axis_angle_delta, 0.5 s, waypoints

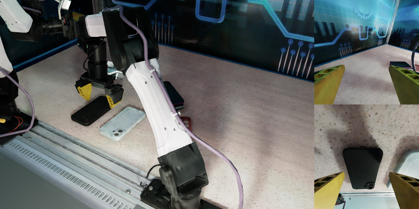R 194 103 31, -12 -3 -99, 5 -100 3, 92. L 380 303 195, 76 -65 -4, -65 -76 6, 92. Camera -371 -460 556, 70 43 -57, 53 -85 1

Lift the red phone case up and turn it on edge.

right position: 0.6 -19.7 5.0; rotation: 0.20 -0.45 0.87 19.9; gripper: 9.3
left gripper: 9.3
